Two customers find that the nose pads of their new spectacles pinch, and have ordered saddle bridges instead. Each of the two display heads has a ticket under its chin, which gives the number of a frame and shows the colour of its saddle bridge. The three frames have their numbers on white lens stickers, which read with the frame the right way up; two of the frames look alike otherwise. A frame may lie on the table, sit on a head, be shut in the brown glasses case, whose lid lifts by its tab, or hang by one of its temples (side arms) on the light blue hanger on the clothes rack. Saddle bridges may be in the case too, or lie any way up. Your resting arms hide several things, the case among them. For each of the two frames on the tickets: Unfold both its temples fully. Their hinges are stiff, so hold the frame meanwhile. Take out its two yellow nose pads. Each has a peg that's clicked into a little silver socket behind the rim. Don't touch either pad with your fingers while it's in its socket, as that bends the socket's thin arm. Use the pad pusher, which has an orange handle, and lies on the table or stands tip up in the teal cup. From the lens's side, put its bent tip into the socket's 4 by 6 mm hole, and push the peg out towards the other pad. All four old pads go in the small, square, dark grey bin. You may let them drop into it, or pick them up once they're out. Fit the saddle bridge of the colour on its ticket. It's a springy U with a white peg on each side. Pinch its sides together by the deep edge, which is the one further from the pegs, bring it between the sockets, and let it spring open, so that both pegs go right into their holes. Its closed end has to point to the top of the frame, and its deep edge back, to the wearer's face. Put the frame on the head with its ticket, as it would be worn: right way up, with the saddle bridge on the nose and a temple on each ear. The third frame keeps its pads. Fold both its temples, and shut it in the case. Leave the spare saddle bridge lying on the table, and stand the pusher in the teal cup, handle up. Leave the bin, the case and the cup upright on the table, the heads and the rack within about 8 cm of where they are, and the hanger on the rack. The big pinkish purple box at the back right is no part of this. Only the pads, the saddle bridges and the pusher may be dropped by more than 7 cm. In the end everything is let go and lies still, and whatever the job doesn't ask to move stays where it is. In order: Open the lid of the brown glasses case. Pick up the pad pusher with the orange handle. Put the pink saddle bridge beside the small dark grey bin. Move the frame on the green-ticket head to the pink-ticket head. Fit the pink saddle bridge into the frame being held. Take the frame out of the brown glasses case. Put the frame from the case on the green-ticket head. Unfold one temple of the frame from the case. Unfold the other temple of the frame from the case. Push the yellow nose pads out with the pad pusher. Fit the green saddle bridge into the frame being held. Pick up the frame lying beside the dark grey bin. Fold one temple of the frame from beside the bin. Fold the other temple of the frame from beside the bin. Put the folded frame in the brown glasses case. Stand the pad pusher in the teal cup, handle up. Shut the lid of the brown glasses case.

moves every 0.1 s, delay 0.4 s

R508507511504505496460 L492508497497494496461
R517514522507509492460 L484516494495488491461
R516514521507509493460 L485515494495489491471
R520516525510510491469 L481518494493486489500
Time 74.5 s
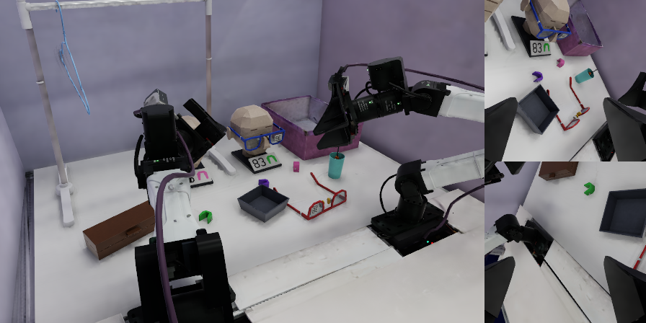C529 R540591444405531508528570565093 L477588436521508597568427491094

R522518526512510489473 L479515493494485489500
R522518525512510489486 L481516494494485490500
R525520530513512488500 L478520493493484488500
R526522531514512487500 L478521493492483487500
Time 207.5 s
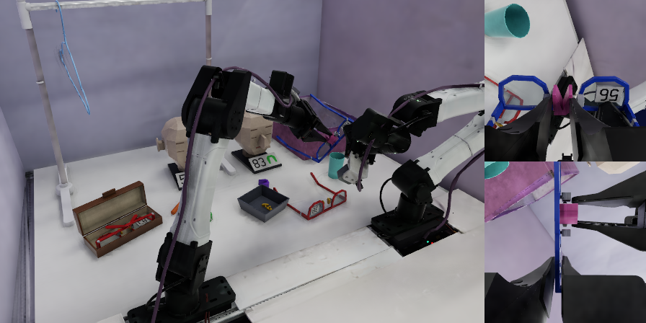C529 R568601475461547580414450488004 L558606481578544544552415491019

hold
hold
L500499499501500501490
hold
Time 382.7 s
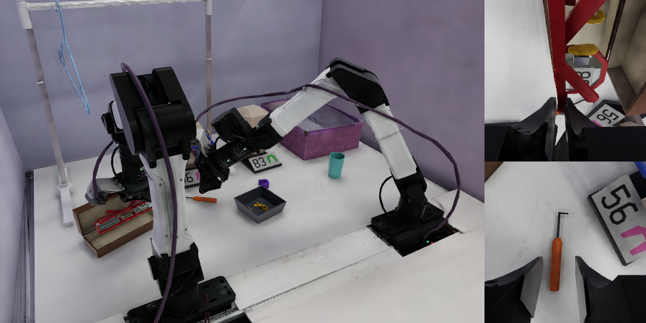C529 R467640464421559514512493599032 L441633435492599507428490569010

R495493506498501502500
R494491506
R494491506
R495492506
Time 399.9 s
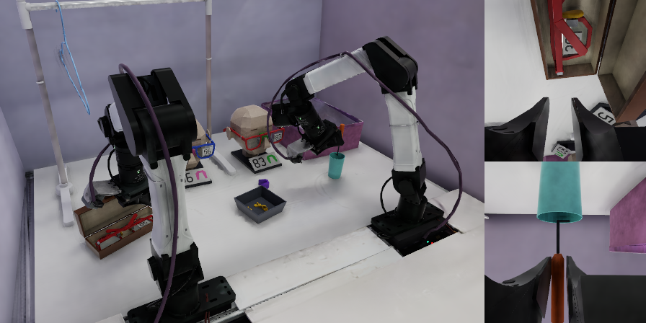C529 R574625499552582524456502590013 L437631434491599509427488567025

R502512498 L483487489495502494500
R503514497 L476485493495502494500
R503514497 L475487495494503492500
R503512497 L472493501492502490500
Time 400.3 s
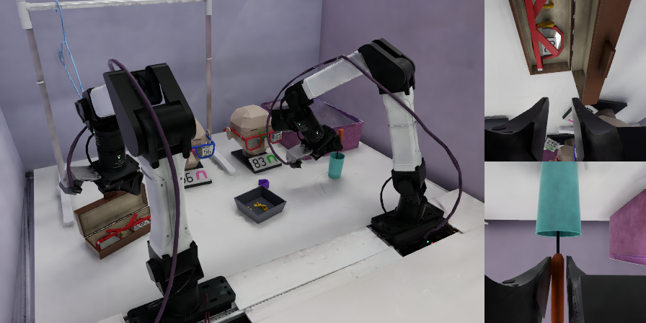C529 R574629499552582524456501590013 L429623432491599507426488567025

R503509497 L471500504491501489500
R502507497 L486505501492501490500
R503505497 L498505497494502491500
R503505497 L503502493496501493500
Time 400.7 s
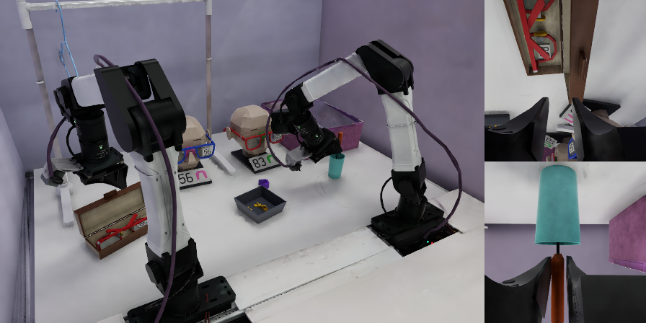C529 R574632499552582524456501590013 L418617432493600505426492567025

R504505496 L503499494498500495500
R503504497499499499516 L500499497499500496500
R502503498499499500516 L499500498499500497500
R500501499500500500515 L499500498499500497500
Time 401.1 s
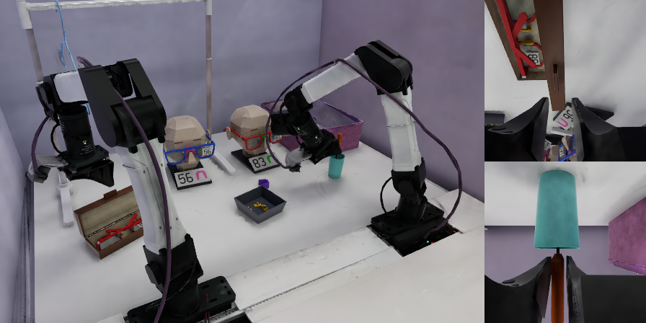C529 R574632499551582525456501590013 L415619434498600499427500568025

L499502499
L501502499
hold
hold
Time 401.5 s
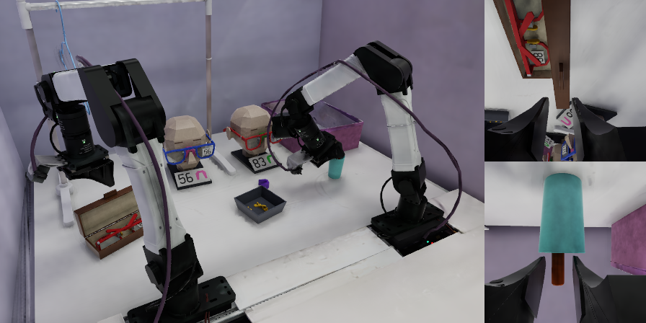C529 R575633498552582524456502590028 L414618433500600498427501568025

hold
hold
hold
hold
